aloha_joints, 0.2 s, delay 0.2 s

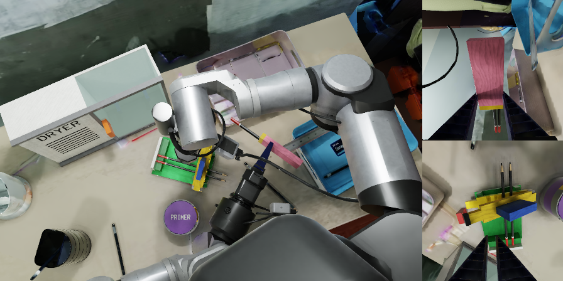R joints -74 -43 64 -99 -73 87 125, 370 -78 116, -1 0 -100, -59 81 0, 14. L joints -42 18 -92 -94 -80 41 65, 259 -233 157, 44 -90 0, 0 0 -100, 40. Camera 172 -11 982, 21 -13 -97, -53 -85 0
[-0.741, 0.314, -1.607, -1.641, -1.392, 0.711, 1.131, 0.38, -1.289, -0.749, 1.114, -1.731, -1.268, 1.512, 2.188, 0.14]

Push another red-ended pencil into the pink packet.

[-0.741, 0.314, -1.607, -1.641, -1.392, 0.711, 1.131, 0.00, -1.293, -0.672, 1.149, -1.677, -1.227, 1.481, 2.142, 0.13]
